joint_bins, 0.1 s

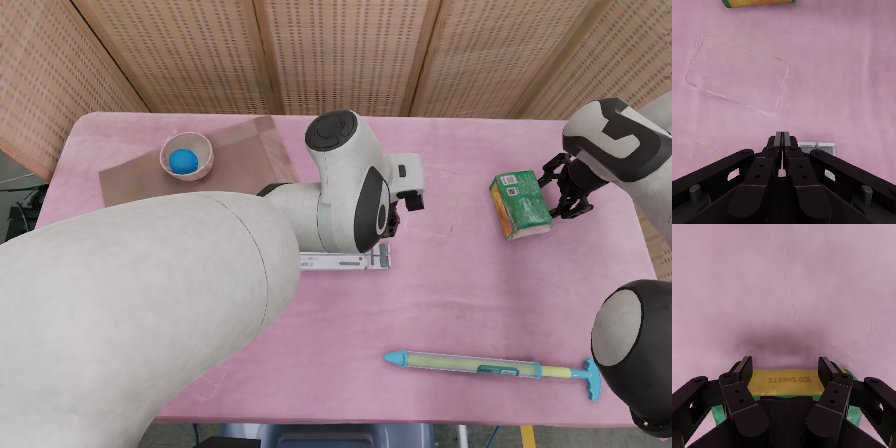R joints -14 52 -10 -79 21 122 2, 667 -477 27, -4 19 -98, -99 -17 1, 68. L joints -22 28 -9 -113 -29 152 35, 559 -110 107, 6 -38 -92, -99 -10 -2, 2. Camera 275 -8 762, 37 2 -93, 7 -100 1

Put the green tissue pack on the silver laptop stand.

130 125 129 123 128 131 130 203 127 134 127 137 127 127 126 1
